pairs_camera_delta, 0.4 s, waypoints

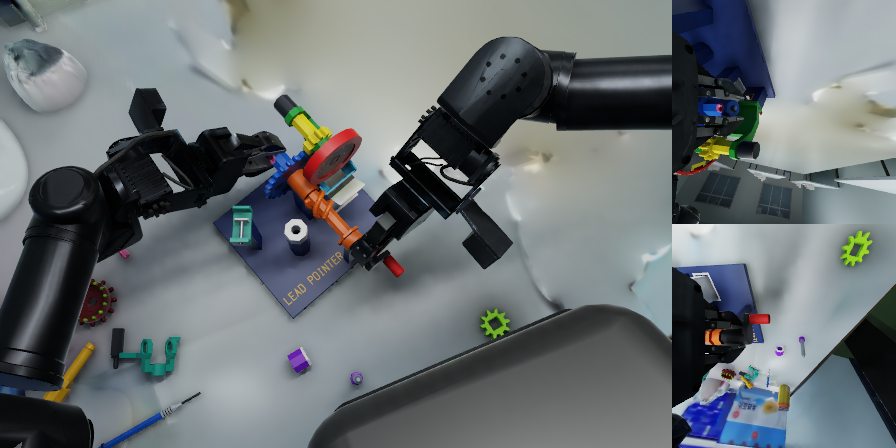R 44 36 775, -47 60 64, -58 34 -74, 23. L -97 -105 815, 67 -23 71, 48 -59 -65, 26. Camera 907, 0 -25 -97

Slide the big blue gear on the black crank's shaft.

R: position x=-3 y=-4 z=+0 rotation rx=+0.9 ry=-0.1 rz=+0.7 grip=-23 | L: position x=+1 y=+0 z=+0 rotation rx=+0.1 ry=+0.0 rz=+0.2 grip=+15
